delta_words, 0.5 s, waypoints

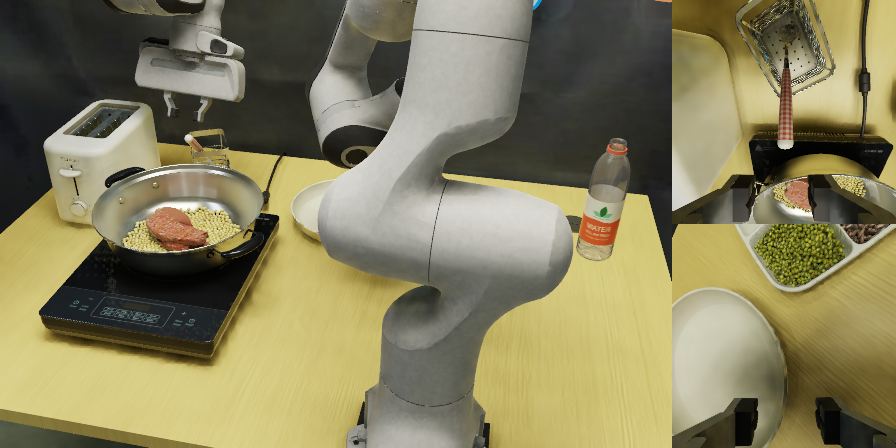R 75 672 1046, -15 94 29, 43 33 -84, 38. L -274 548 1206, -15 91 -40, 97 6 -24, 35. Camera 745, 0 55 84, 100 0 0

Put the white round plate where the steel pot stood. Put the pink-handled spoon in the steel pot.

R left 5 down 34 away 11 tipaway 0 open 3 L right 3 down 43 away 10 cw 1 open 1
